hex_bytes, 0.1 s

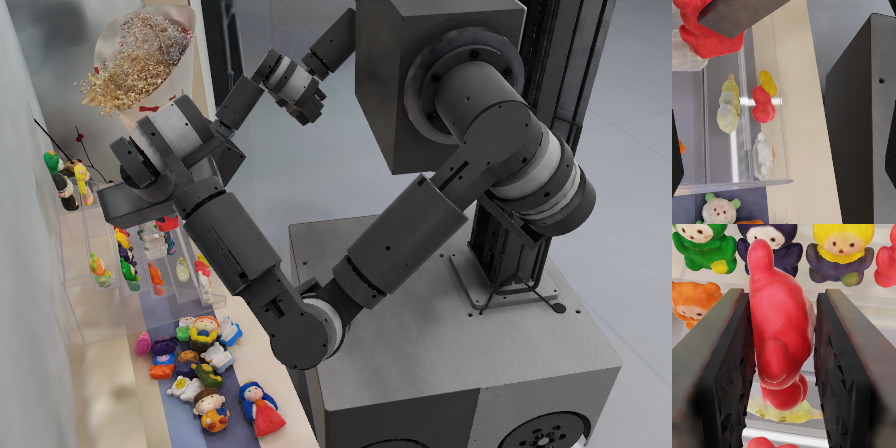R -293 645 876, -59 71 -39, -50 6 86, 16. L -246 581 786, -7 72 69, 94 -18 29, 56. Base. Head 0 55. Camera 829, 0 62 79, 100 0 0

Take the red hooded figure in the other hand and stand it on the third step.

7FF8068387F67FE7FDDAA800800800800800800583800800800800800
